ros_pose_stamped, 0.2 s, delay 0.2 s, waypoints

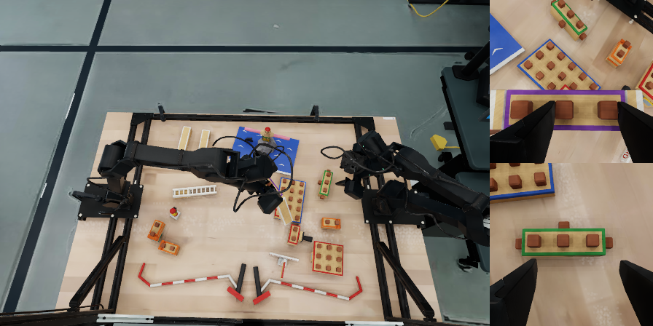R 92 -309 96, 15 48 -87, 96 -29 0, 59. L -5 -53 212, 10 -61 -78, -83 -48 28, 45. Camera -307 13 1034, 42 1 -91, 2 -100 0
right_pose: {position: {x: 0.0921, y: -0.3086, z: 0.0963}, orientation: {x: -0.777, y: -0.574, z: -0.209, w: 0.153}}
right_gripper: {position: 0.0591}
left_pose: {position: {x: -0.0053, y: -0.0527, z: 0.2125}, orientation: {x: 0.839, y: -0.433, z: 0.196, w: 0.265}}
left_gripper: {position: 0.0452}

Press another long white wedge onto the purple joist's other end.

right_pose: {position: {x: 0.0917, y: -0.3087, z: 0.0959}, orientation: {x: -0.777, y: -0.573, z: -0.209, w: 0.153}}
right_gripper: {position: 0.0587}
left_pose: {position: {x: -0.0287, y: -0.0430, z: 0.2141}, orientation: {x: 0.803, y: -0.506, z: 0.191, w: 0.252}}
left_gripper: {position: 0.0000}
